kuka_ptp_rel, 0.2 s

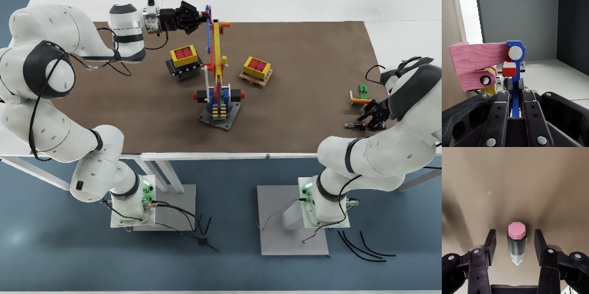R joints -28 -17 -17 -159 13 129 40, 265 -585 20, 1 35 -94, -100 4 1, 49. L joints -103 -12 85 -126 -92 109 40, 522 78 348, 4 -100 3, -7 3 100, 10. Camera -294 6 982, 42 2 -91, 1 -100 -2

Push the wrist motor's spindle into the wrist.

R: GRIP(49.4)
L: GRIP(0.0)
